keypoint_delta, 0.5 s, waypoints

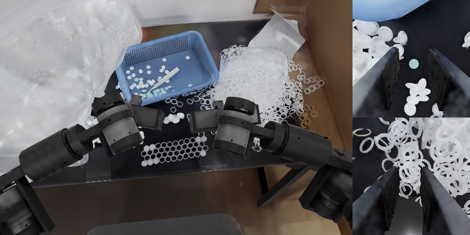R 109 847 383, -4 95 30, 99 0 12, 18. L -103 829 393, 8 94 34, 98 -1 -21, 26. Camera 868, 0 90 43, 100 0 0

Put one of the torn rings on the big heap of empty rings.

R541451527527502502517502479 L498491510500510446525505492
